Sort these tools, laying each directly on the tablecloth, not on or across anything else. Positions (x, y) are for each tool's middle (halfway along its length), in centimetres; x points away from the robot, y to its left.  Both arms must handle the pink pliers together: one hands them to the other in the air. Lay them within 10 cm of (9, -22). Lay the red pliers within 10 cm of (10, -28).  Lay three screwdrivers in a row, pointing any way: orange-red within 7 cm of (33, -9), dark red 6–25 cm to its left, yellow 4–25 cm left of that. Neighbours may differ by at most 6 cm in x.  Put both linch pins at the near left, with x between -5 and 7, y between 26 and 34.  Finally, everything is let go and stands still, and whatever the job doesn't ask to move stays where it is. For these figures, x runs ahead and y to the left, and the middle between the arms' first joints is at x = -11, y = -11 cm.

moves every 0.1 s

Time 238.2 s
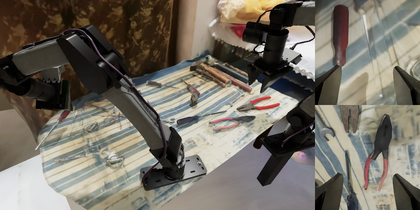C539 R595598395520598508534501406055 L411613386512571569599494489057

L479510523515504500500
L485509519513504500500
L487509517512503499500
L489510515511503499500
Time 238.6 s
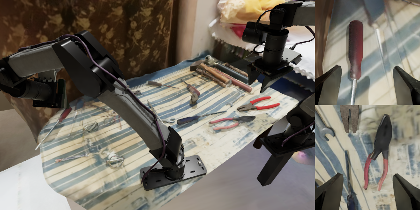C539 R595598395520598508534501406055 L407613391512566574599497486057

L488510514510503499500
L492512512509502498500
L493513512509502498500
L494512512509502498500
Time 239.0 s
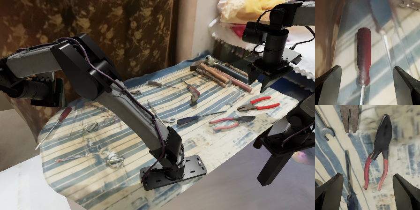C539 R595598395520598508534501406055 L405612392512563576599499485057

L491513512509502498500
L490513512509502499500
L492512511508502499500
L495512509507502498500
